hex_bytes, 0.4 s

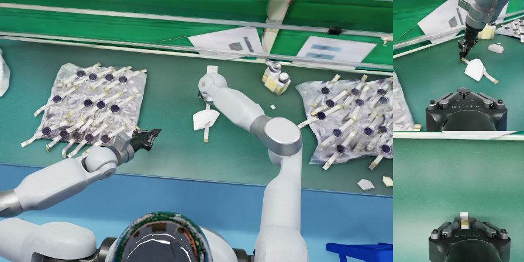R 73 1235 644, 2 94 34, 100 1 -7, 17. L -125 1128 445, 56 56 61, 74 0 -68, 0. Camera 1246, 1 93 37, 100 -1 0

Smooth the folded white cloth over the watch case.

7FC7FC7FE7FF7FF7F8FFF80781D892800800800FFF
